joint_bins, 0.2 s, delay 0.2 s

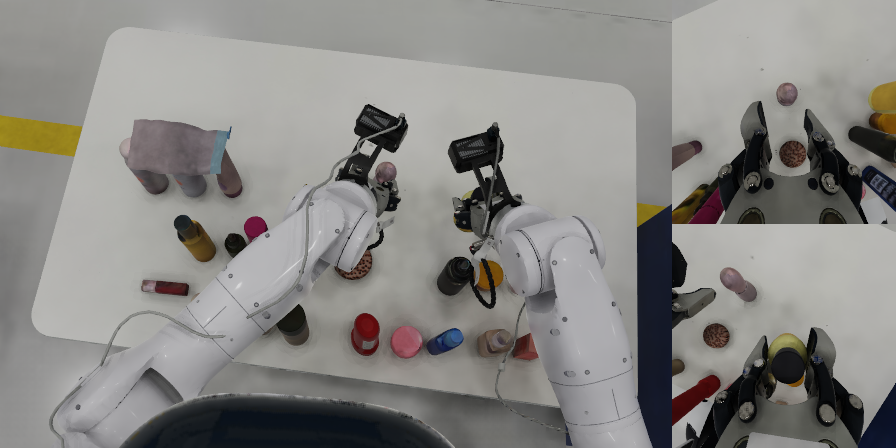R joints -51 -66 68 -90 -59 0 67, 548 -200 148, 55 21 -81, 36 -93 0, 48. L joints 32 -92 -39 -60 60 18 -53, 580 -55 131, 58 -27 -77, -42 -91 0, 47. Camera 207 -14 1067, 30 2 -95, 6 -100 0

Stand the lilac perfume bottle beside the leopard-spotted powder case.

128 128 128 128 128 128 128 7 117 111 125 173 125 116 151 105
